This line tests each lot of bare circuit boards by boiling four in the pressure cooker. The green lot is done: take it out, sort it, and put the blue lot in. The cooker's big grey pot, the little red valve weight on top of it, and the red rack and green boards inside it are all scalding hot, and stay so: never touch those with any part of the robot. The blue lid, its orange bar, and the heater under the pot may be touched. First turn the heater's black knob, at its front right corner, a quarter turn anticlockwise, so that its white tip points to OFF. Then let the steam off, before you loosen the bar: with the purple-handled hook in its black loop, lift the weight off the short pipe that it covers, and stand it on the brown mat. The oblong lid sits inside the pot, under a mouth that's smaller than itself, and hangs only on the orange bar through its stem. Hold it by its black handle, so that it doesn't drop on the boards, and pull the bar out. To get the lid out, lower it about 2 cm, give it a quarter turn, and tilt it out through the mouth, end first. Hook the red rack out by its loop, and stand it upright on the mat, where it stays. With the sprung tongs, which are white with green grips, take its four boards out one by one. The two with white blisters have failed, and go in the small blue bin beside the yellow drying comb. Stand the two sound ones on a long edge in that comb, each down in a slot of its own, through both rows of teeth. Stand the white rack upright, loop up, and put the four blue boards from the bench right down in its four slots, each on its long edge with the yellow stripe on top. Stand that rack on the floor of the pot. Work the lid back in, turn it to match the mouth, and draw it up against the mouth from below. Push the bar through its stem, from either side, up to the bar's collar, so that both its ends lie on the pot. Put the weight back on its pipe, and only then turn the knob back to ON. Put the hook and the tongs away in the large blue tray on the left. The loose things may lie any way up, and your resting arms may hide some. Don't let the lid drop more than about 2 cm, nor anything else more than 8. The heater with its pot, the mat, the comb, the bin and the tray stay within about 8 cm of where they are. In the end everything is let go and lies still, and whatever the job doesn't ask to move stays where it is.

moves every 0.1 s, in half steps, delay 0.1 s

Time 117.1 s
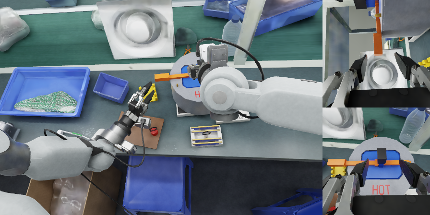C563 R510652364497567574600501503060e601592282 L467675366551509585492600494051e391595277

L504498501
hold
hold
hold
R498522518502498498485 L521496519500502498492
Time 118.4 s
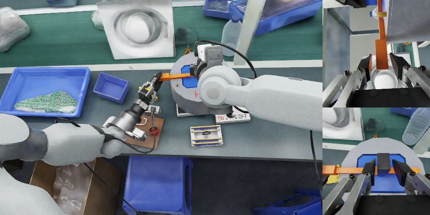C563 R509662373497567575600501504028e598597286 L475674376552507585492600497027e398597284

R500502500500500500478 L500500500500500500480
R500502500500500500478 L500498500500500500480
R500502500500500500478 L500498500500500500480
L488496499
L476496499
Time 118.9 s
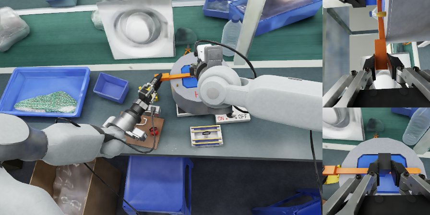C563 R509662373497566575600501504022e598597286 L475674376552507585492600496020e398597284

L453496498
L439496497
L429496499
L428496501
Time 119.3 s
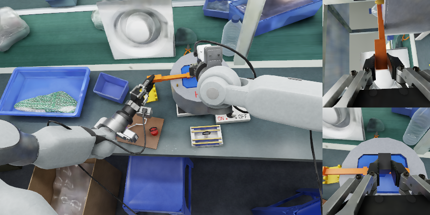C563 R508662373497566575600501504022e598597286 L467675375553508584492600496020e394596280

L426496501
L428496501
L429498499
L429498499
